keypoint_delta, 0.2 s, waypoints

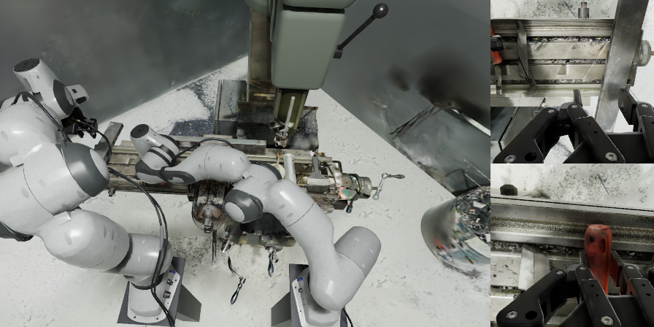R -352 1094 634, 0 100 4, -100 0 -3, 26. L -584 833 661, 0 100 8, -100 0 6, 44. Camera 1118, 2 84 54, 100 -2 0

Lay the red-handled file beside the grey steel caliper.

R499502501478500499521500500 L500500500504500500495500500
